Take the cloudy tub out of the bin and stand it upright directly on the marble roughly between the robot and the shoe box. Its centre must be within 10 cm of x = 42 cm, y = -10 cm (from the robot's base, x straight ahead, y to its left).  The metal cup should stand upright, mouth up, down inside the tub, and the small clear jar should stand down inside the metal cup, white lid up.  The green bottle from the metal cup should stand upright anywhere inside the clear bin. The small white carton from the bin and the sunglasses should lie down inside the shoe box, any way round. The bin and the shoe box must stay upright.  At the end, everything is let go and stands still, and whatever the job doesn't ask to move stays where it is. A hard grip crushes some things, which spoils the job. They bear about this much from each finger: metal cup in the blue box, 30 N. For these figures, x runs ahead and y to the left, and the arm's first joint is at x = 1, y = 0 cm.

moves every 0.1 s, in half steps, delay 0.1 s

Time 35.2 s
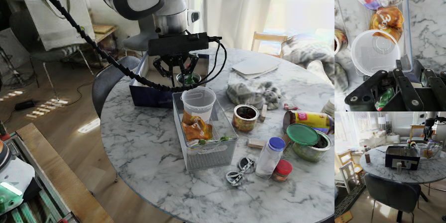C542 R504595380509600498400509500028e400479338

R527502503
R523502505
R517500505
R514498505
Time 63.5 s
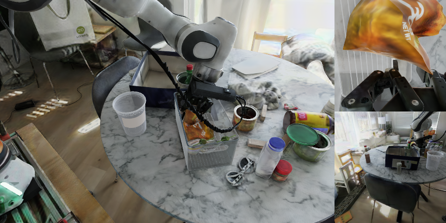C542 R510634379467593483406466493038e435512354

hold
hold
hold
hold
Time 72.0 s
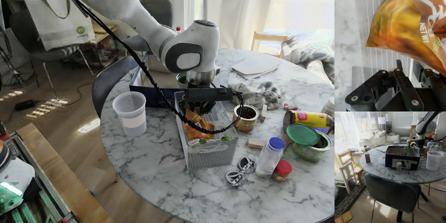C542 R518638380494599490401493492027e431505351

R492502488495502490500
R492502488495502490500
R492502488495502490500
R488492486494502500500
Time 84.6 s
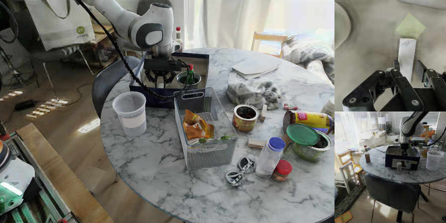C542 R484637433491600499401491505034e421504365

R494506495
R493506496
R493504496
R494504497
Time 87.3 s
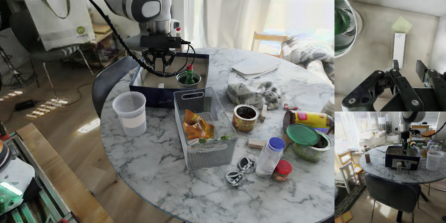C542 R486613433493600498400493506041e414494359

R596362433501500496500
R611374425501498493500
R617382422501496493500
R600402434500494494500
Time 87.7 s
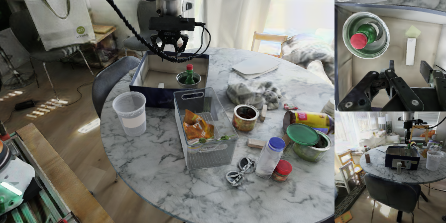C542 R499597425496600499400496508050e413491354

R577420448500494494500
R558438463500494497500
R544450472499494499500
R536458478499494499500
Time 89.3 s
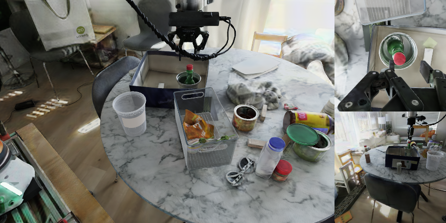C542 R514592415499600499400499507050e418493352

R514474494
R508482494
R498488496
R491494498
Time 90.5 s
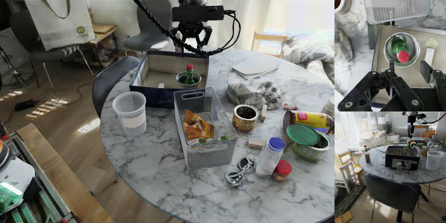C542 R516588414500600500400500505050e418493351

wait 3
R497518500
R497532500
R499550501
R503558506
R509550508
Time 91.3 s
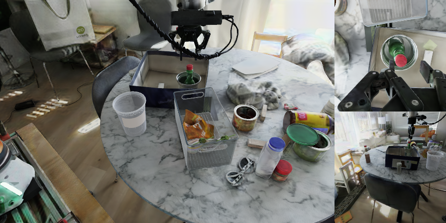C542 R514592413498600499400498505050e418493351

R512548511
R515542511
R515540511
R515532511
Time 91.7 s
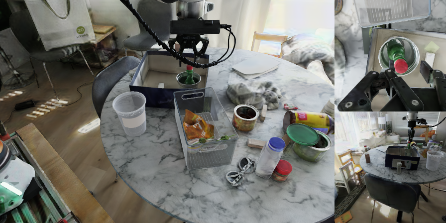C542 R514598413498600499400498505050e419494352

R515530511
R515528511
R515530511
R515530511
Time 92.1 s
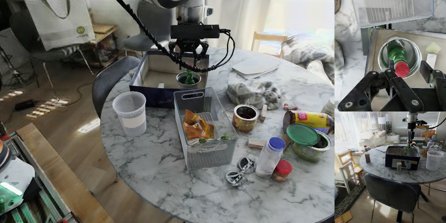C542 R514601413498600499400498505050e420495352

R515530511
R515524511
R515518511
R515514511501502496460
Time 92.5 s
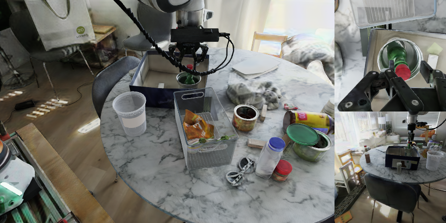C542 R514603413498600499400498505050e420495353

R515512511501502496460
R513510509501502496460
R510508507500502497463
R507504504500502500474
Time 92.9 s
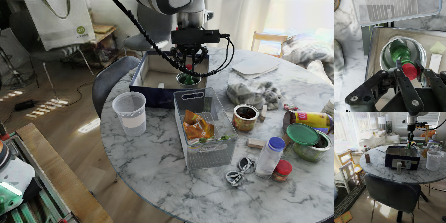C542 R515604414499600500400499505026e421496353

R504504504500502500475
R504504504500502500475
R504504504500500500475
R504504501
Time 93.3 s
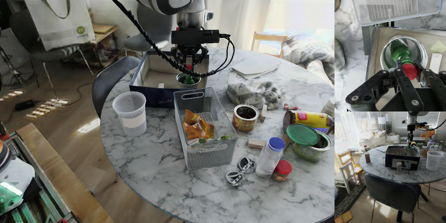C542 R515604414500600500400500506025e421496353

R503504500
hold
hold
hold
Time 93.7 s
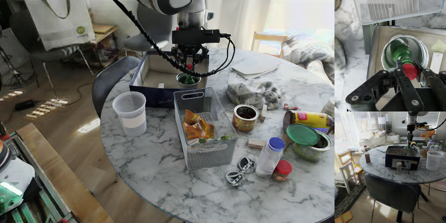C542 R516604415500600500400500506025e421496353

R500504497
R500504497
R500504497
R500504497
R500504497
R500502497
R500502497
R500502497
R500502497
R500502497
R500502497
R500502497
R500482497
R500462497
R498428496
R497394497
R497364497
R494344495
R488338492
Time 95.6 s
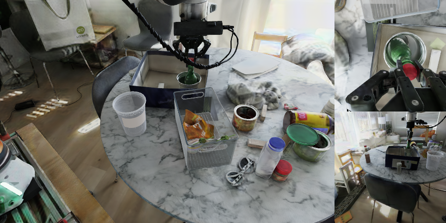C542 R517597416499600500400499506025e421496353

R485338489
R487348472
R491358454
R496392427
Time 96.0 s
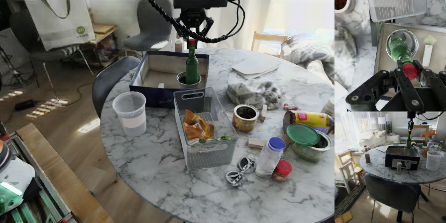C542 R518578415500600500400500506025e418492351

R498422407
R498446395
R489460420
R482468419
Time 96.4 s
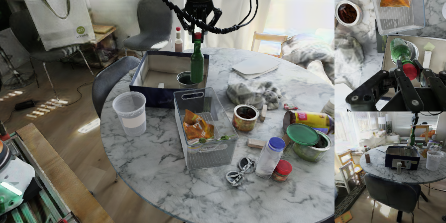C542 R521571404500600499400500507025e417490347

R480470417
R481472410
R484490413
R485508421
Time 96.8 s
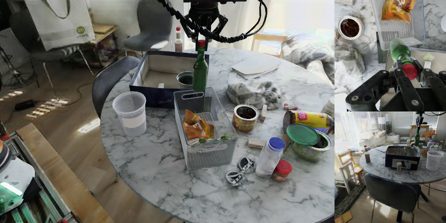C542 R523573392498600498400499507025e416488344

R480528447506496497490
R477542469506496497490
R475548486506496497490
R476550494506498497490
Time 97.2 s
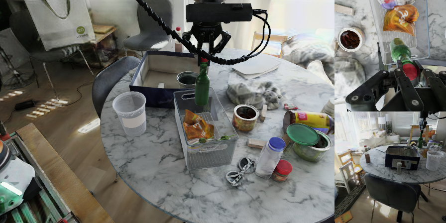C542 R523582384499600498400499507025e416488341

R481554497506498497490
R484554499
R489530501
R489522501
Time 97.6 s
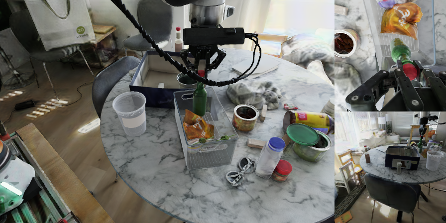C542 R522594383499600498400499507025e418489342

R490514502
R490510502506498497490
R490498502
R490494502
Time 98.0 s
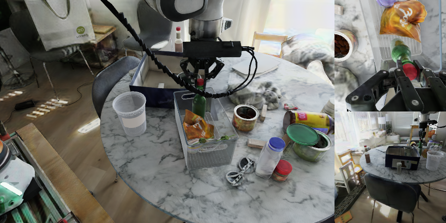C542 R522601383499600498400499507025e419490343

R492492503
R492490503
R492486503
R492484503
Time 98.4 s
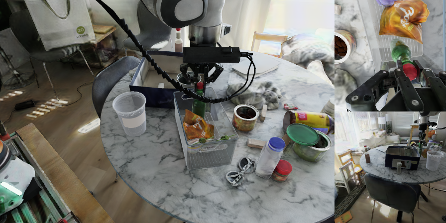C542 R522605383499600498400499507025e420491343

R492488503
R490490502
R490496502
R490500502
R490500502504498498520
R490500502504498498520
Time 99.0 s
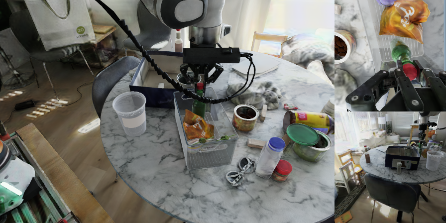C542 R522605383499600498400499507025e421491343

R490500502504498498520
R490496502504498498513
R490488502
R490484502
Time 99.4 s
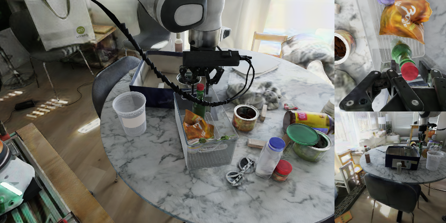C542 R522607384499600498400499507045e421492343

R490482499
R490484496
R490488496
R493494496
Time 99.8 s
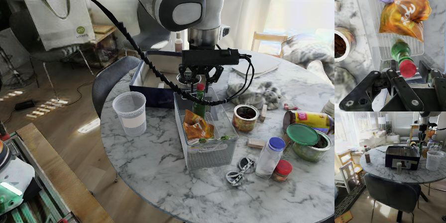C542 R521605384500600500400500506045e420491343

R497498497
hold
R503504500
R503504500
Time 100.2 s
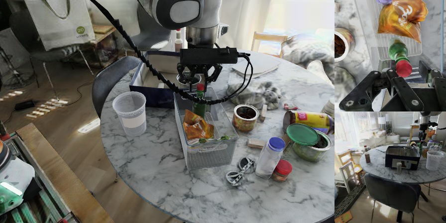C542 R520604383500600500400500506045e419490343

R504502501
R504502501
R504502501
R504502501
R504502501
R503502503
R503502503
R503502503
R504502501
R504502501
R504502501
R504480501
R504460501
R502434515499494501479
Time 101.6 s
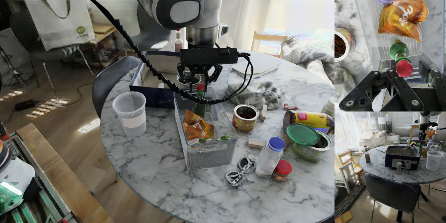C542 R521604384501600500400501506045e419490343

R494416527497488503479
R489430544496474504481
R486454557495462506492
R486484560493454507500
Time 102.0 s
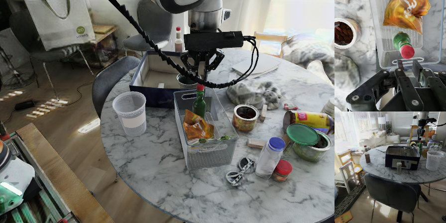C542 R522595389501600501400501498024e418490344

R492506560490450508500
R500520557489448506500
R506526556489446506500
R507524558490446508500
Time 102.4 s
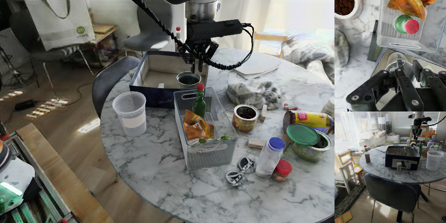C542 R520595400499600499404499473024e420492347

R510522558490446508500
R511518559490448508500
R511516559490448508500
R511516559490448508500
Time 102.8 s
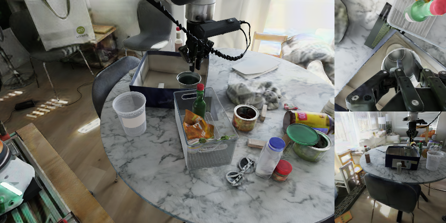C542 R520599410496600496415495448024e425498351

R513514555492452506500
R513510539493462505500
R513508531493468505500
R514504523493474505500
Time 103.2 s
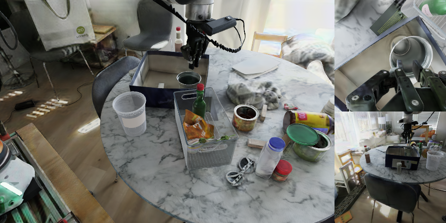C542 R520602419495600494429492430024e429505356

R512500519493476505500
R511500518494480503500
R509498514494484503500
R509498511494486503500
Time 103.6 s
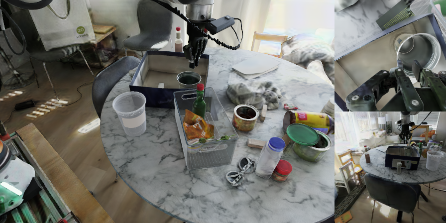C542 R521604423494599492438490422024e431510359

R508498510494486503500
R509498511496486502500
R507496507496488502500
R507494501494492500500
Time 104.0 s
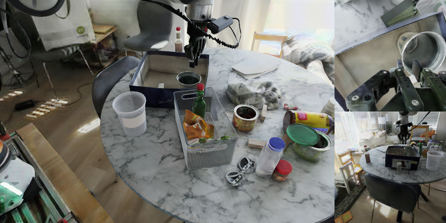C542 R521605426493599492444489418024e432513360

R507492495494496500500
R507490493
R507490490
R505490488
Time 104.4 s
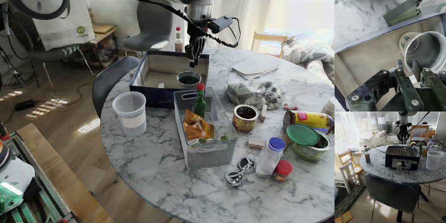C542 R521605427493599491446489417024e433515361

R504492493
R503496494
hold
hold
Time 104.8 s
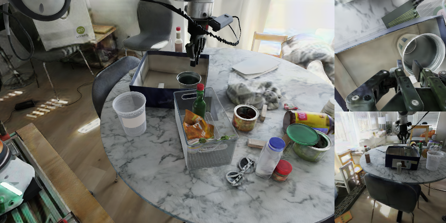C542 R522604426493599489447487416024e433515361

hold
hold
hold
hold
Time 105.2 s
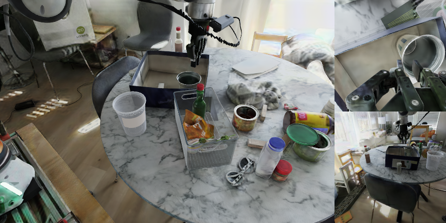C542 R522604426493599489446487417024e433515361

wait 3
R501512499500508500500
R503522497500514500500
R505536494500520500500
R508546491501524501500
R510538495503518500500
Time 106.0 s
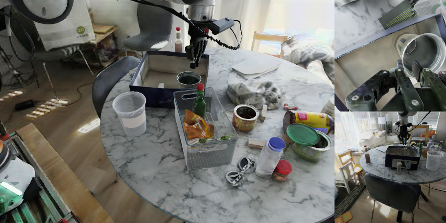C542 R522607424491599488440485421024e434517361

R510538498504512498500
R507532501504506498500
R504530504504504498500
R502524504
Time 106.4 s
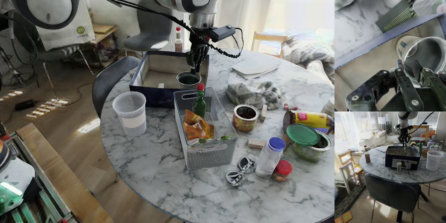C542 R522612424491599489437485424024e435519361

R503522503
R501522501
R500522500
R500524500
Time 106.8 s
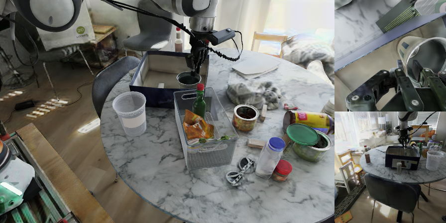C542 R522615424490599489436485424024e436520361

R501524499
R501518499
R501512499
R501508499
